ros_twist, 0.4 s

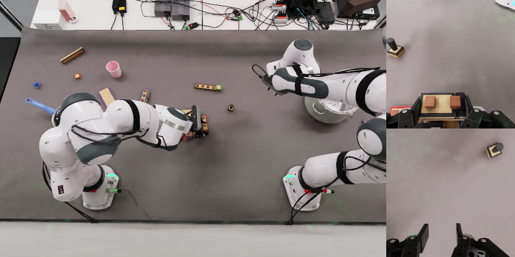R 436 -378 173, 0 0 -100, 67 74 0, 44. L 262 -28 64, 3 -71 -71, -100 -6 2, 64. Camera -154 26 1214, 34 1 -94, 1 -100 -1

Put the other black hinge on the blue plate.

right_twist: {linear: {x: 0.000, y: 0.000, z: 0.000}, angular: {x: 0.00, y: 0.00, z: 0.00}}
right_gripper: {position: 0.043}
left_twist: {linear: {x: 0.001, y: 0.006, z: 0.008}, angular: {x: -0.01, y: 0.03, z: -0.01}}
left_gripper: {position: 0.023}
